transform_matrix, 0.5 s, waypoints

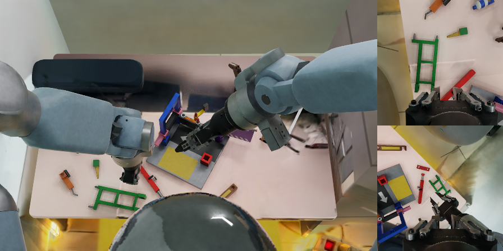R 399 -24 290, 4 59 -81, -58 67 47, 23. L 423 94 71, 4 1 -100, 97 -26 4, 26. Camera 5 8 1215, 43 -5 -90, -11 -99 0
right matrix: -0.816 -0.577 0.037 0.399 -0.448 0.671 0.591 -0.024 -0.365 0.466 -0.806 0.290; gripper: 0.023
left matrix: 0.256 0.966 0.039 0.423 0.966 -0.257 0.009 0.094 0.019 0.035 -0.999 0.071; gripper: 0.026

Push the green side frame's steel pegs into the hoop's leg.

right matrix: -0.815 -0.578 0.038 0.399 -0.448 0.671 0.590 -0.024 -0.366 0.464 -0.807 0.290; gripper: 0.024
left matrix: 0.325 0.943 0.067 0.415 0.926 -0.332 0.181 0.156 0.193 0.003 -0.981 0.056; gripper: 0.027
